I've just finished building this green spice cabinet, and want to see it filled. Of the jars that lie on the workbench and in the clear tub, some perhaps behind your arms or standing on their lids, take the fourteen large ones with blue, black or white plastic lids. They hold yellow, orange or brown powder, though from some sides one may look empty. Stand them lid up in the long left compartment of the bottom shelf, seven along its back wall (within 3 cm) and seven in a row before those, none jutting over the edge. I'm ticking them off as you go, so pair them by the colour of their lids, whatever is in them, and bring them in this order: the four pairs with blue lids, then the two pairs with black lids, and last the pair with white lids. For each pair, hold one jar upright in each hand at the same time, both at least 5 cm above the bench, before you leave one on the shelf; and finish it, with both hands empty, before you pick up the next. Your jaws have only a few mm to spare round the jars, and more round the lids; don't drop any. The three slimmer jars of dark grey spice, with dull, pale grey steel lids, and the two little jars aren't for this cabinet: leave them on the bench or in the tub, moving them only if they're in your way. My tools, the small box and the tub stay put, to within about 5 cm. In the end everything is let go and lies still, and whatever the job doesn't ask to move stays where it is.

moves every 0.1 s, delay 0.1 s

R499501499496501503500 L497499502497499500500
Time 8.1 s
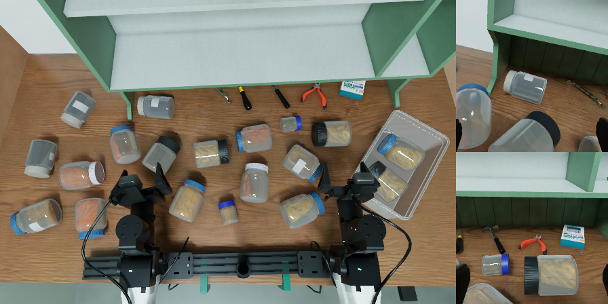C569 R570679312496507600600494505092 L440683309485513598598487517093

R499502498492502506500 L495498504494499500500
R499500496488504510500 L491499509490499499500
R501492494488507514500 L490492512489499498500
R502490493488510516500 L490490515487500498500
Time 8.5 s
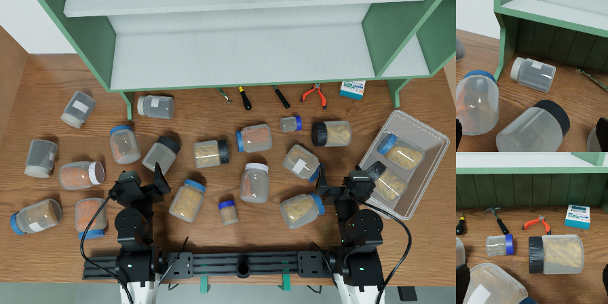C569 R568685311495521598600498505092 L437687310482524595597488521093

R503491493487512517500 L491492516486501498500
R503491493487513517500 L490491517486501498500
R504491493487515518500 L490492518486502498500
R502492493488515518500 L489492519486502499500
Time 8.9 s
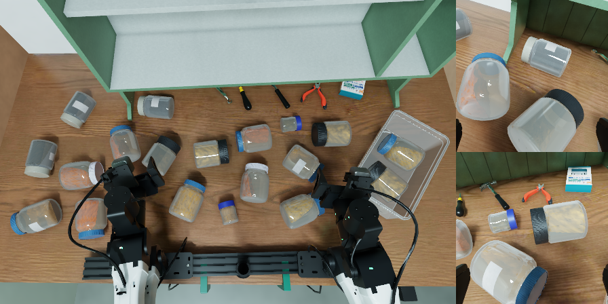C569 R567687307498542591599511497092 L433689314481544588596489526093

R501493494488516518500 L488492520486502499500
R499493494488516518500 L487492521486502499500
R498493495488516517500 L486492522487502499500
R496493495488516517500 L486492522487502499500
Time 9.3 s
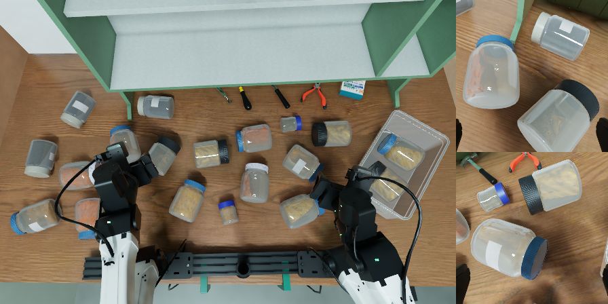C569 R566689304502559581596520483092 L430691317482561577595491529093

R495493495488516517500 L485493522487502499500
R493494495488516517500 L484492523487502499500
R490495495488516517500 L484492523488502499500
R487496494488515517500 L484493523488502499500
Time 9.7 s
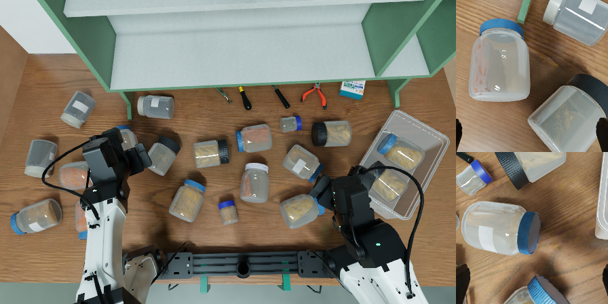C569 R565691300505576565589527462092 L425693321486579560595493531093

R486496494487516517500 L483493524488502499500
R485496495487516517500 L482495524487502499500
R483497495487516517500 L482496523487501499500
R483498494486516516500 L481497523487501499500
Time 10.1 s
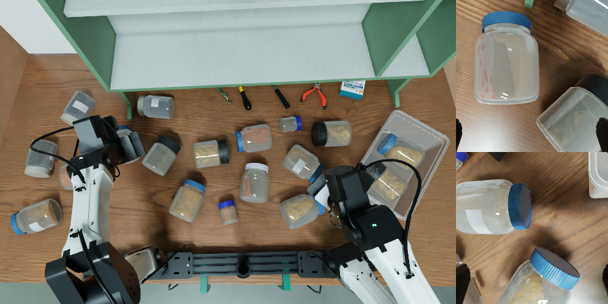C569 R562692296503588548578528445092 L421694326490590543595496532093

R483498494486516516500 L481498522486501500500
R483498495486516516500 L481499521487501500500
R483498495485516515500 L481500520488501501500
R484498495485517515500 L481500517488500501500
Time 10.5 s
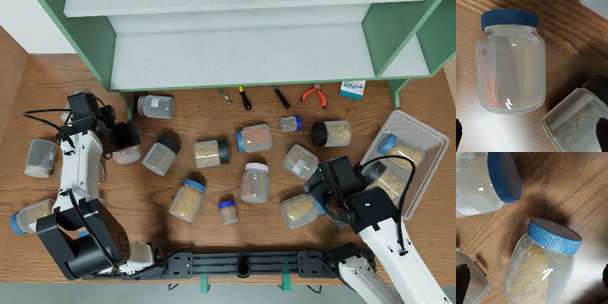C569 R557694292497596529567524430092 L418695330495597525595497531093

R484499495485517515500 L482500516488500501500
R485500495484517514500 L484501514491500502500
R485500496484517514500 L485501513493500502500
R486499498486515512500 L488502509496500502500
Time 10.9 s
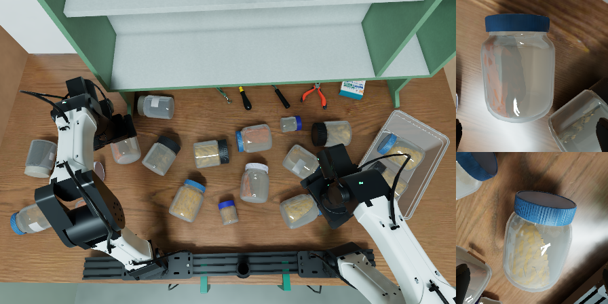C569 R554696290489599510553514416092 L415696333497599510595499532093

R487498499488514511500 L489504509
R490499502493510508500 L491505506
R492501504497508506500 L491505506
R494503504499505504500 L492506505
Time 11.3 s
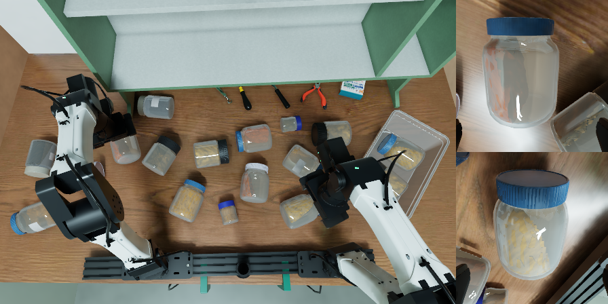C569 R551698288482598498543506410092 L414697334497600508595500532093

R496505503499504503500 L492508504
R497507502499504502500 L493510502
R498509499499504501500 L493512501
R499510499499503501500 L494513500
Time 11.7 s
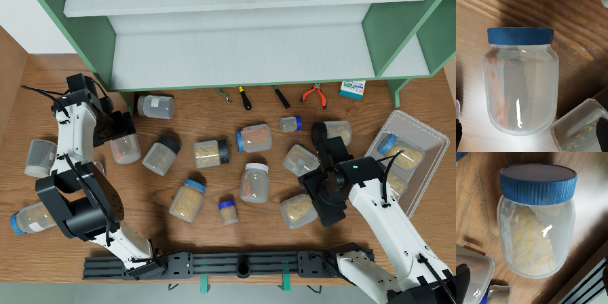C569 R550699289479598498541507409092 L414698336496599510595500532093

R498510498499503500500 L494514500
R498506499 L494512499
R499504499 L494510499
R499502500 L494508499
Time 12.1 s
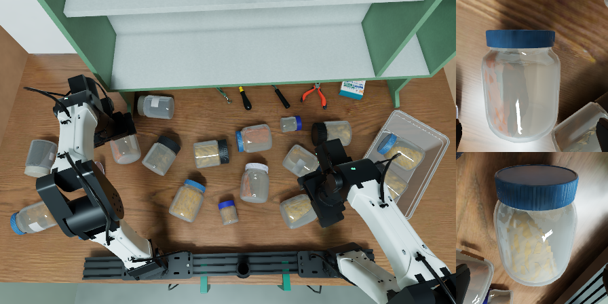C569 R550701289479598498540507409092 L414700336497599510595500532093

R499502499 L494508499
R499502499 L494508499
R499502500 L495508499
R499502500 L496506498
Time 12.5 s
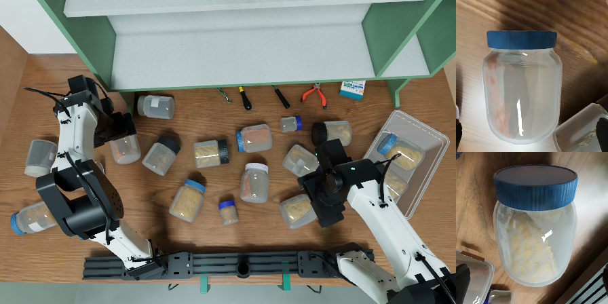C569 R550701289479598498539506408092 L413700336496600509595501532093

L498503499
hold
hold
hold
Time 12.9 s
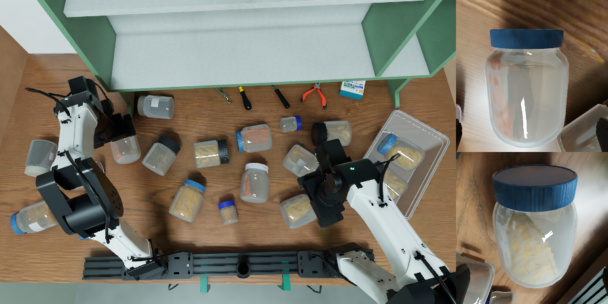C569 R550701289480598498538506408092 L412701336495600508595502531093

hold
R499507499 L499507502
R498513499 L498513503
R497522497499499500500 L498523504500499501500
R496527496 L498528504
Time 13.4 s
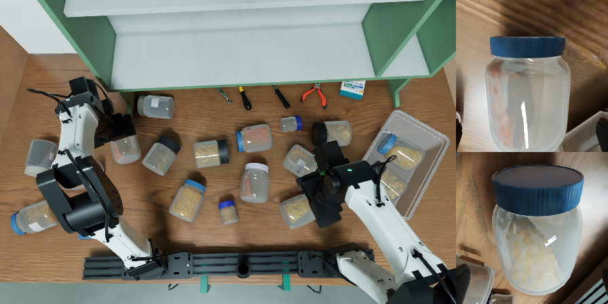C569 R549704289479598499538507408092 L411704337495599509595502532093

R496529495 L499530503
R496528495 L500530502
R497524496 L501526501
R497522495 L501523500
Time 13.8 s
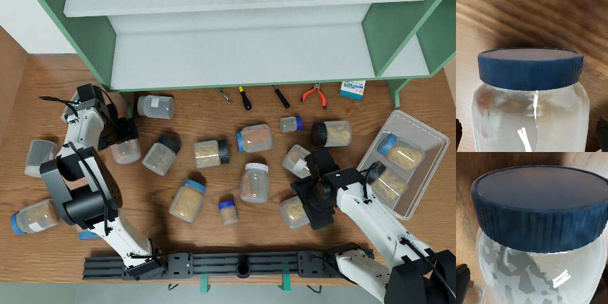C569 R548713289479598499540507408092 L410713339494599510595503532093

R498518496 L501519500
R498515497 L501516501
R499509498 L502510500
R500504499 L502505499
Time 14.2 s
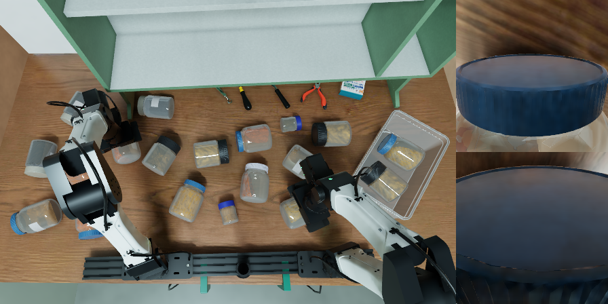C569 R547721288479598498539506408092 L410720339494599509595503532093

R500500499 L502501500
hold
R500500500501499500476 L502500500500499500475
R500500500501499501476 L501500500500499500475
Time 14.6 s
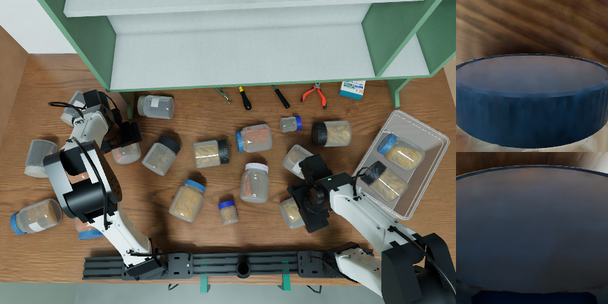C569 R547721287479598497539506408089 L410721339494599509595503532088

R500500500500499500484 L501500500500499500485
R500500500500499500484 L501500500500499500485
R500489504502500501484 L500487503502499501485
R501477508504500502490 L499474506503499501490
R499465512508498500490 L500467503505500502490
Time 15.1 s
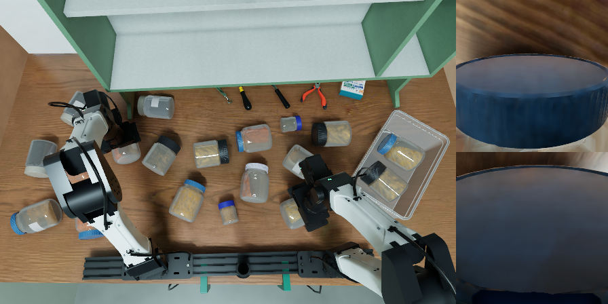C569 R547721286480598497539505408085 L410721339494600508595503532084

R496455520513495499490 L499460503508500503490
R493451530520492496490 L499452509516501506490
R493451531523489493490 L500446512522501508490
R493454533524488491490 L502447514525501509490
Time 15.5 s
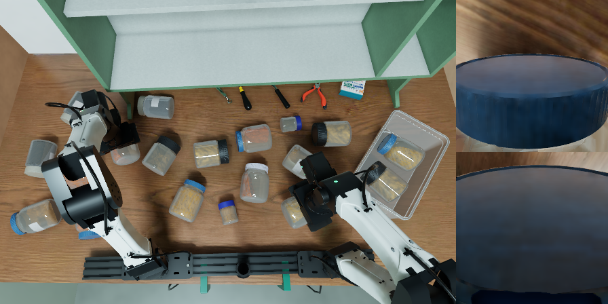C569 R546711288481598504545512411085 L411716338492599512594503533084

R494455535524488490490 L504450513524501509490
R494460538524489489490 L507456511523501509490
R494462540524489488490 L507459511522501509490
R494464541524489488490 L508460510522500508490
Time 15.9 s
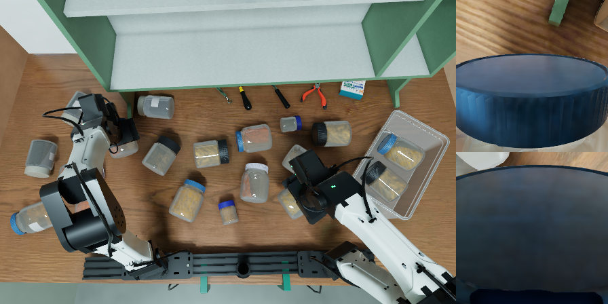C569 R543702294488597520558523422085 L411708341484592534594504533084

R493464546525488488490 L508460510522500508490
R493464548525488488490 L509460510523500508490
R493464548525488487490 L510461510523500509490
R493464549525488487490 L511461509522500509490
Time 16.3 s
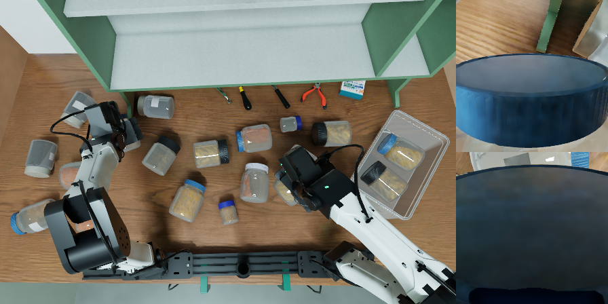C569 R539696304494592538570531436085 L414704344477582552594505533084

R493464550525487486490 L511462509522499509490
R494464551525488486490 L511460509523499509490
R494463551526488485490 L512458509524499509490
R495462550526488484490 L512458508524499509490
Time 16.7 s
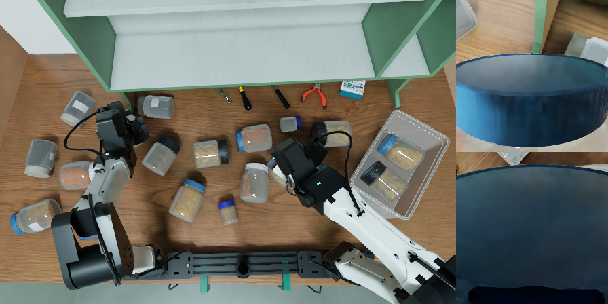C569 R536693317495583556581536453085 L418699347471567568594507534084

R496463549525488483490 L513457508524499509490
R499468547524489482490 L513457507524499508490
R502472545523490481490 L513456506524499508490
R506477542521491479490 L512455506524498508490
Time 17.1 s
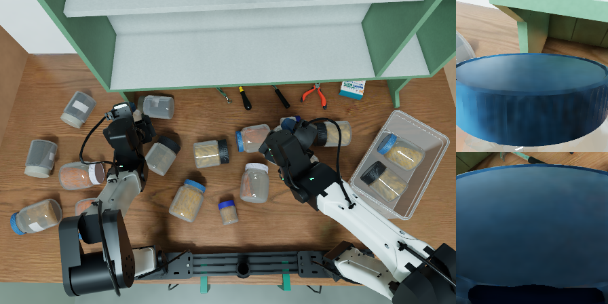C569 R530685332492566574590538476085 L422693350466548581594507535084

R510481540520493478490 L512454505524498508490
R512480539520493478490 L511455505523498509490
R511479538520493478490 L511458505522498509490
R511476536519493478490 L510461505520498509490
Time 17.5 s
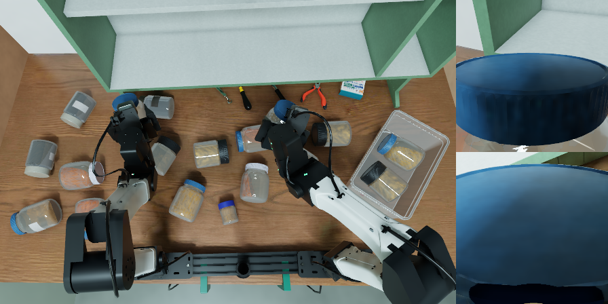C569 R529682344491548587596528495085 L427683353463523590593504537084

R510474534519493479490 L510462504519498510490
R508468531519493480490 L509458504518498510490
R506463529519493481490 L508455504516499509490
R504457523514494484490 L505454505512499507490
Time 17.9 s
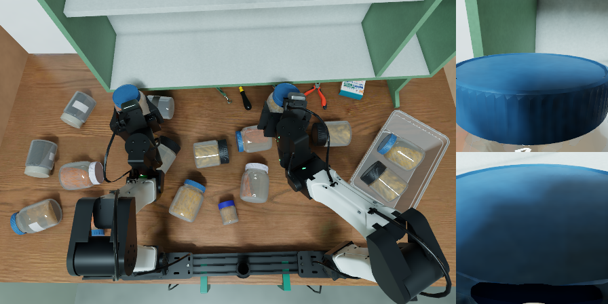C569 R531677355490531595599512507085 L429674355461501592592503539084

R504452520511496488490 L504449507510500505490
R502446517509498494490 L503445508509500504490
R501438516510499499490 L504437506511501503490
R502446512510500501490 L504438503513501502490
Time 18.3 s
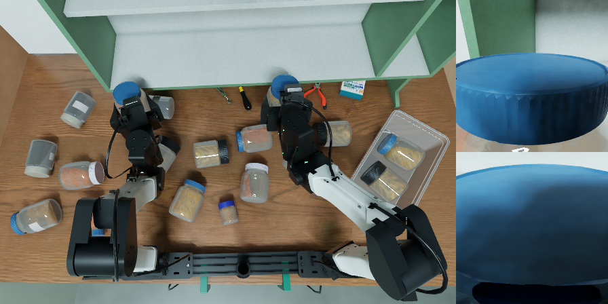C569 R531673359488530595599498513085 L429672356460503592591508540084

R505452509510501503490 L504445502514501502490
R506456507510502503490 L504454502512501502490
R506456507510502504490 L504458502511501502490
R505455508511502504490 L504458502511501502490
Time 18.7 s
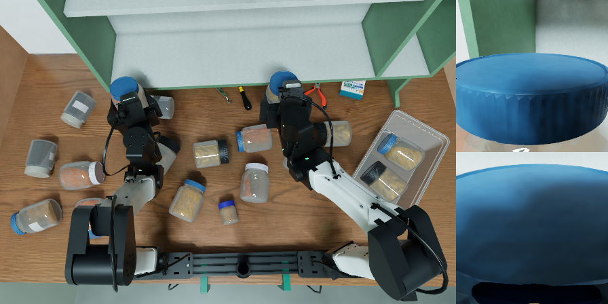C569 R531672359487531594599496515085 L429668356460501592591507540084

R505455507511502504490 L504458502511501502490
R505459506510502503490 L503463501510501502490
R504470503507502503490 L502475500507501501490
R502484502504501502490 L501489500
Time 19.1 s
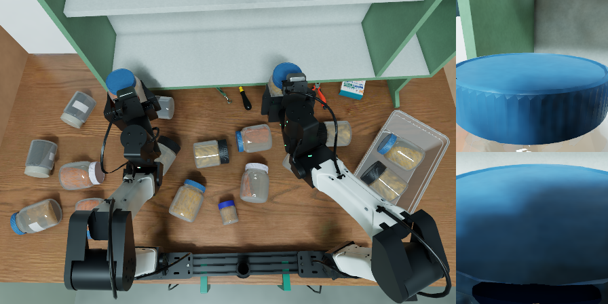C569 R531663361487524596599498513085 L430659357460492591591505540084

R501498501
R501503501
R501504501
R501504500
R501504500
R501504500
R500504500
R500504500
R500504500
R500504500
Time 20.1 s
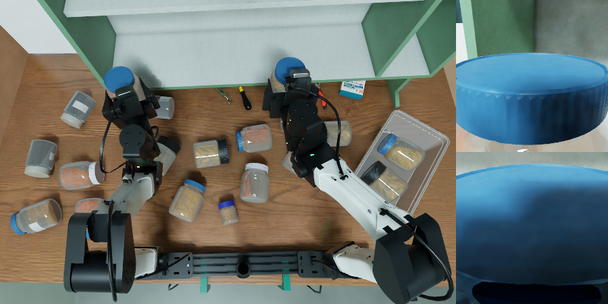C569 R532659362488520597599499513085 L430657357460491591591505540084

R499505508 L497501508
R499505516499500499490 L493500516500499500490
R498507529 L493502529
R496505537499499499490 L492508537499500500490
R494500541 L491512541
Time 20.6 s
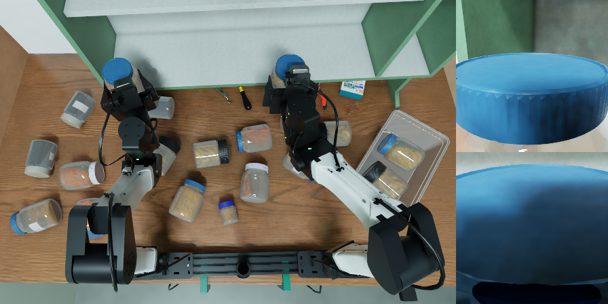C569 R533662367491522597599498510085 L429654363460488591591504541084

R492498542 L492511541
R492497542501497500490 L492508541
R492498542500497500490 L492508542
R492499542500497499490 L491510542
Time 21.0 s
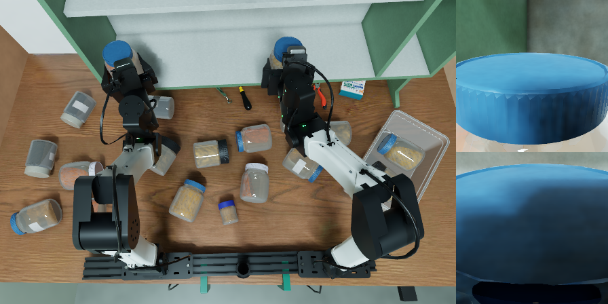C569 R533662381492521597600498509085 L427654377460488591591504541084

R492500542499497499490 L491511542
R492500541499496499490 L491511542
R492500541499496500490 L491511542
R492501538500496500490 L491512538
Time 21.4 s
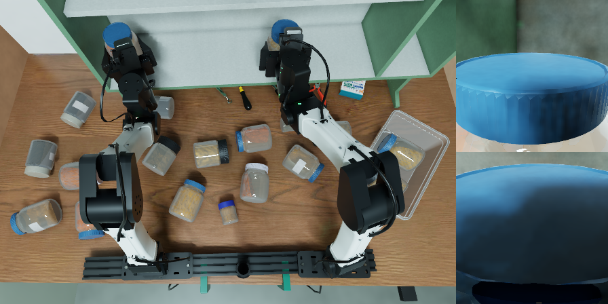C569 R532662395492522597600498509085 L426654390460488591591504541084

R492502536500497500490 L491514535
R492505530499497500490 L492516530
R493506526499497500490 L493517527
R494507521500497500490 L495518522
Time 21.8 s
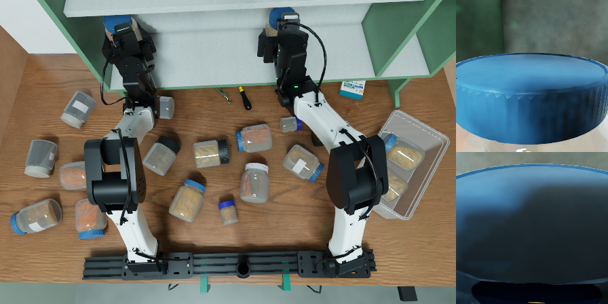C569 R531663406492522597600498509085 L424654401460488591591504540084

R495506518 L496519519
R495507515 L496520516498500500490
R494506513 L497520515
R494506511 L498520513
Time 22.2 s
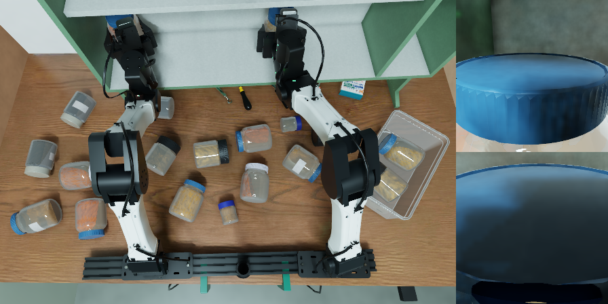C569 R531664411491521597600498509085 L424656406460488591591504540084

R494507509 L498520511498501500490
R495508508499497500490 L498520510
R495508508 L498520510
R496508509 L498519509
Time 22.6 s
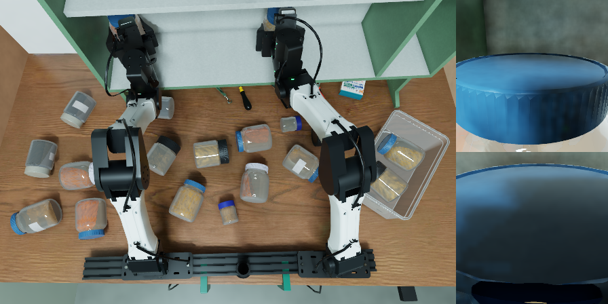C569 R531666414491521597600498509085 L424658409461488591592504540084

R495508509 L497519509
R495505506 L497516507
R495503504 L497514505
R495502503 L497512504
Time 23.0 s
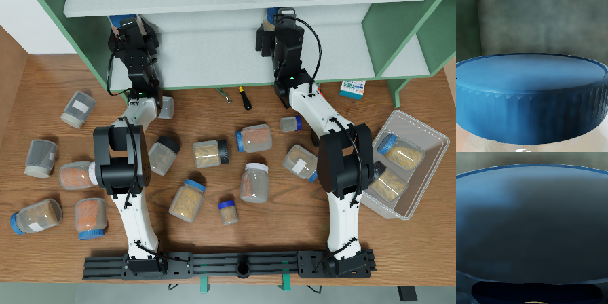C569 R531668415491521597600498509085 L424660411461489591592505540084

R495502503 L497511503
R495503503 L497511503
R496503502 L497512503
R497502501 L497512503
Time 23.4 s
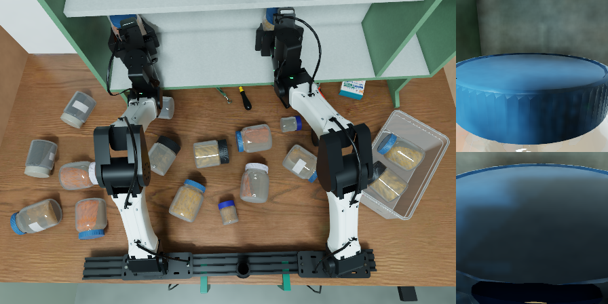C569 R530668416490521597599498511085 L424661411461488591592505540084

R498502501 L497509502
R499502501 L497503501
L498498500
R500502500 L500497500
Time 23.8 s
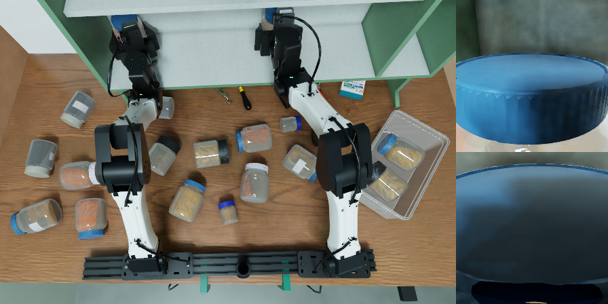C569 R529668416489521597599498512085 L423664411461490592592505539084

R501502500 L501498500
R501502500
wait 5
R500502500499500500514 L500499499500500500514
R500502499499500500508 L501499499500500500509
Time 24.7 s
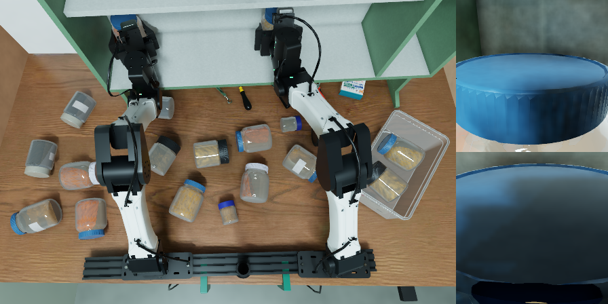C569 R529668416489521597599498512085 L423664411461490592592505540084

R499499493500500500506 L507497491500500499507
R497502485 L512505483497501499500
R497503477 L514508471496500500500
R496501471 L518509464496500500500
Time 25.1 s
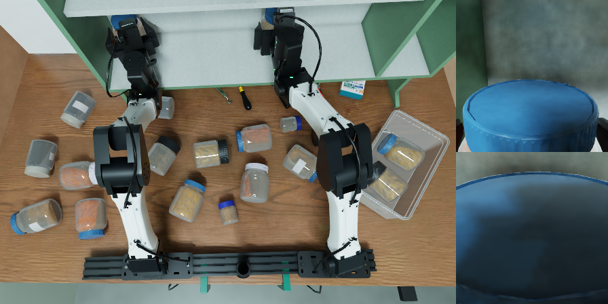C569 R530668415489521597599498512091 L424659409461486591592504539091

R497494466 L517513459493499498500
R497493462500500501500 L514518456490497495500
R495495460499499499500 L507519453488493490500
R494499459497497497500 L502519451487491486500
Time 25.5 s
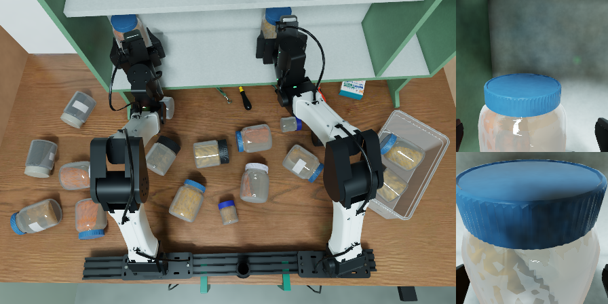C569 R531667407488521597599498512092 L430658397463489592592503538091

R494503461494493494500 L495521451488489483500
R496505462493491491500 L489522450489487481500
R494506463492488489500 L482526452489486481500
R493508463491486488500 L478528452490485481500
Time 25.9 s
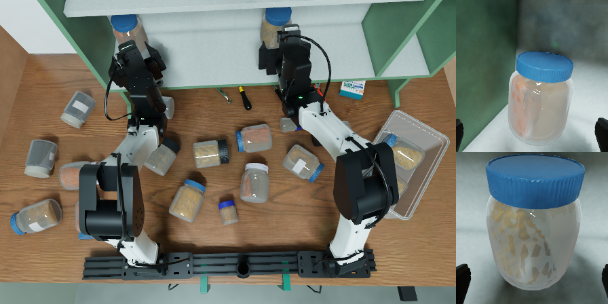C569 R532666397485526595598494517092 L430659383455506589589494545091

R490509464491485487500 L476529453491486481500
R490510465491485487500 L474530454491486481500
R490511466492484487500 L471530456491487482500
R490512467492484487500 L468530458491487482500
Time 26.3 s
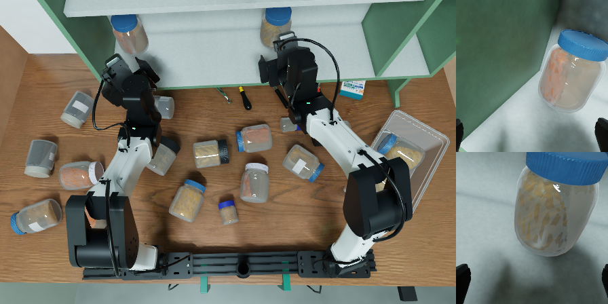C569 R530667387477537590594484531092 L426662370449523583582483555091

R491513467492484487500 L468531458491487483500
R492514467492484487500 L470532459491489483500
R492515467492484487500 L471533460490490482500
R493516467492485487500 L472534461490491482500
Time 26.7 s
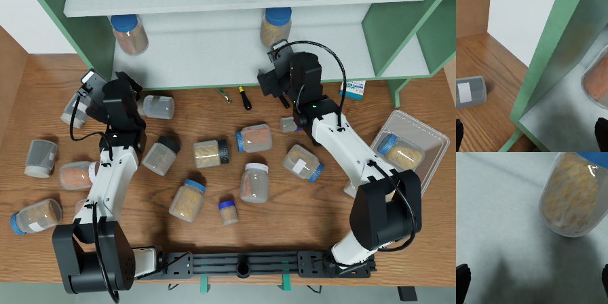C569 R528669379469547582585475546092 L416664358444538573570475567091

R493517467492485487500 L473532462491491482500
R492518467492485487500 L474529464491491483500
R491518468493484487500 L474527465492491483500
R490519468493484487500 L474524466492492483500
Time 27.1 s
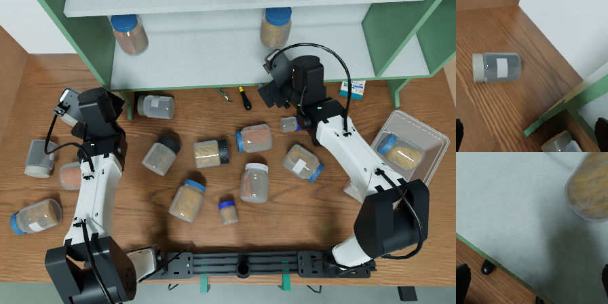C569 R528672372466557575576470558092 L407670347444553564560472575091

R490519468493483487500 L474520467493492483500
R490519469492483487500 L475518468494492484500
R488517470493483488500 L476518469494492484500
R486514471494483488500 L477519468493492484500
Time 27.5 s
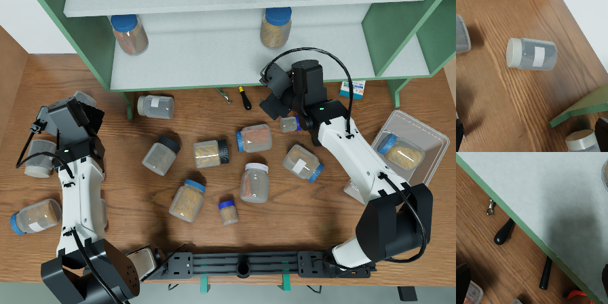C569 R529678363465570563561467572092 L396675335449568552544469584091

R485511473495482489500 L476520468493492483500
R485509475495482489500 L476522468492492483500
R485509477496482490500 L476527468491492482500
R485512478495482489500 L477529469490493482500
